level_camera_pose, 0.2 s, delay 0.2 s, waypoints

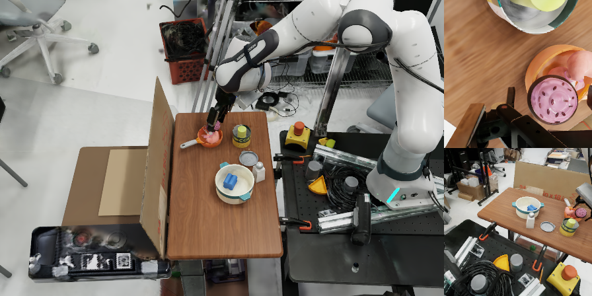R -25 1134 1054, -29 94 -20, -45 -32 -84, 75. Camera 1188, 0 77 64, 100 0 0
R494784513471594480455468416075

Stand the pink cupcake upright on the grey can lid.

R493784514469593482455469416065
